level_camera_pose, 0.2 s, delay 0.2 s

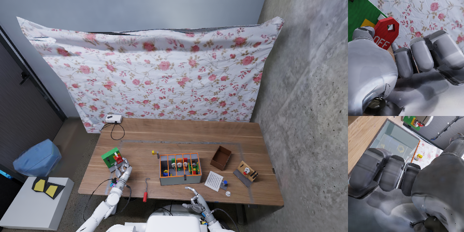R 49 1195 344, -99 1 17, -17 -13 -98, 94, tips -65 -110 234, -63 -222 232, -22 -137 133, -3 -139 130, 16 -145 125. L -420 1195 603, -55 -33 76, 81 -2 58, 40, tips -77 139 222, -78 191 222, -35 144 124, -15 144 123, 4 153 118. Camera 1332, -1 76 65, 100 2 0
R512799336401501517483487402094t500500500i500500500m500500500r500500500l500500500 L395799401445467576581498558040t500500500i500500500m500500500r500500500l500500500

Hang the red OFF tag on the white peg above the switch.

L393799403445467576581499558034
